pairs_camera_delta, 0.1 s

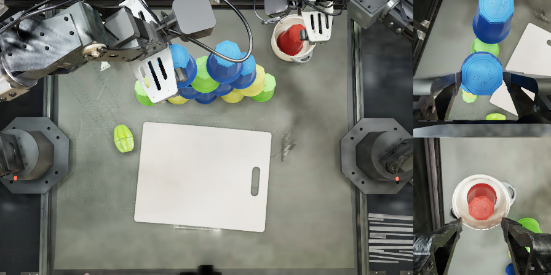R 232 -269 737, -3 4 100, 8 100 -3, 54. L -57 -135 533, 35 -10 93, 37 93 -4, 50. Camera 850, 1 -5 -100

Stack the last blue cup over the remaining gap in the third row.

R: position x=+4 y=+1 z=+10 rotation rx=-0.7 ry=+1.3 rz=-0.6 grip=+1 | L: position x=+4 y=-6 z=-8 rotation rx=+0.3 ry=+1.1 rz=-0.5 grip=-14
